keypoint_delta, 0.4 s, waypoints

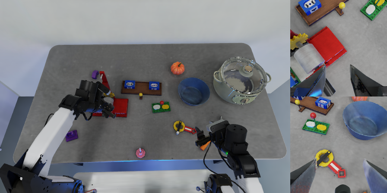R 255 735 246, -27 64 72, 93 -1 36, 64. L -161 735 339, 34 87 36, 77 -4 -64, 34. Camera 914, 0 88 47, 100 0 0

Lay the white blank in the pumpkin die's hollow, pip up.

R500500500496500499504500502 L553510518502503478524501487
